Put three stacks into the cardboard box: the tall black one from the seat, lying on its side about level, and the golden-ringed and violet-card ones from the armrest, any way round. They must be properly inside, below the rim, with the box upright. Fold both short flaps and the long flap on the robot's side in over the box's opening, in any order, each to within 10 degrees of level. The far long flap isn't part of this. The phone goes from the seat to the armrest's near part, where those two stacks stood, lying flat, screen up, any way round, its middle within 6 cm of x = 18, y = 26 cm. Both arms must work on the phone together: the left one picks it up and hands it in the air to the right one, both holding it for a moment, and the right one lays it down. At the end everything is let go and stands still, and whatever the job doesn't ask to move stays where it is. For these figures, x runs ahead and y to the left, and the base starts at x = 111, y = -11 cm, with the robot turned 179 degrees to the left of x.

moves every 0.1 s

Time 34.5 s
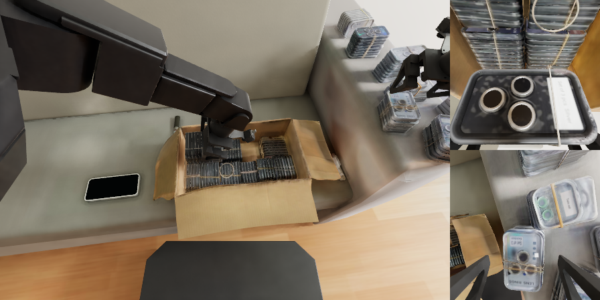C560 R610587338504596529599501484079e640539255 L486626324450586497508502400084e453531314

R500525504 L498532495
R502524501e498500505 L499526497
R503522501e499497504 L499521499
R504514501 L500516499
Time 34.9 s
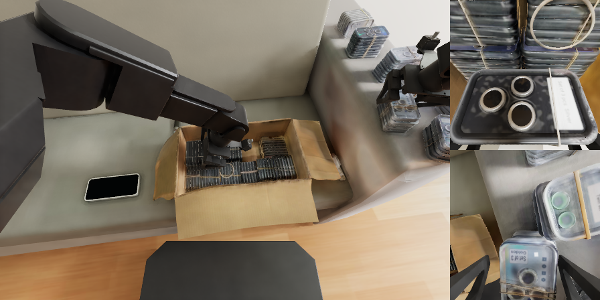C560 R609595338505596527599500483079e639540257 L485636324449586497508501400084e455538313

R504509502 L500512498e497516496
R503505501500501500460 L501510497e496515496
R501504500499500501460 L503510495499498498490
R501503500499500501460 L500506499500499499517
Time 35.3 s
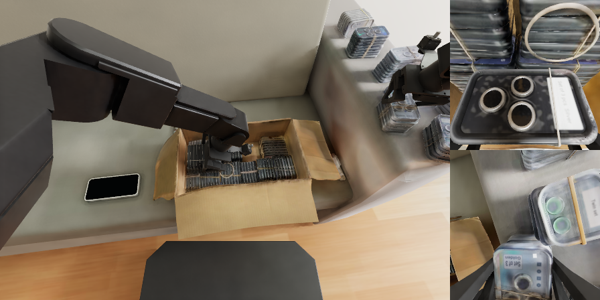C560 R610596339505596528599500483058e639540257 L486639323449586498507501400084e455542312

R502503500499501500460 L499502500500499500517
R502503499499501500460 L499501499499499500515
R502503500500501500460 L500501498
R502503500 L500502498
